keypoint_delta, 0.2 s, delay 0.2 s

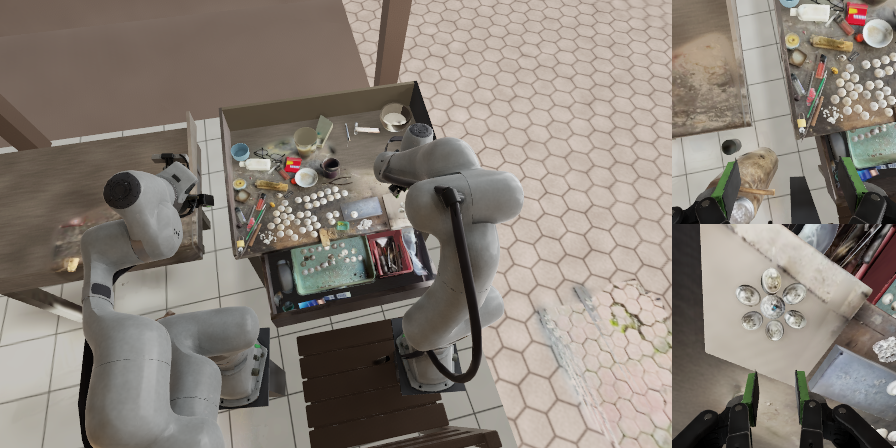R 236 1154 745, -2 100 1, -75 -1 -66, 36. L -401 854 513, -3 89 46, 100 0 7, 88. Camera 1238, 0 88 47, 100 0 0

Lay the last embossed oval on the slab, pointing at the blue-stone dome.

R501492500510500499502501495
